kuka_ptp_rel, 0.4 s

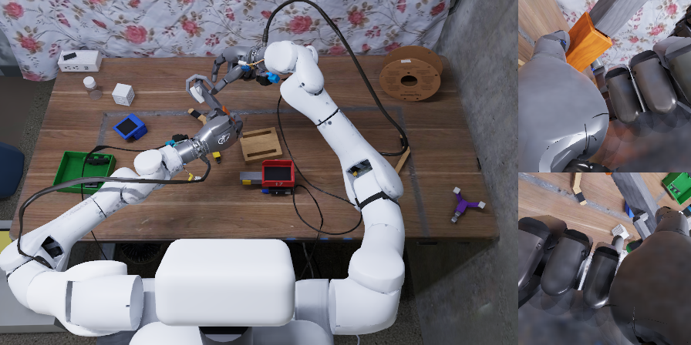R joints 0 -20 -42 -91 -16 -33 58, 630 85 328, -29 50 -81, -95 -8 29, 47, tips -59 -134 237, -55 -191 237, -23 -145 131, -4 -146 130, 13 -153 123. L joints 33 59 46 -116 112 -1 10, 597 66 229, 95 7 -32, 22 -86 46, 25, tips -59 155 217, -61 192 217, -29 158 121, -10 158 117, 5 162 110. Camera -166 -42 1252, 50 1 -87, 1 -100 0

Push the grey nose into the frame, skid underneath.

R: PTP_REL {A1 -0.85, A2 0.57, A3 -1.71, A4 -0.41, A5 -0.58, A6 0.15, A7 -0.89}
R: GRIP(49.2)
L: GRIP(0.0)
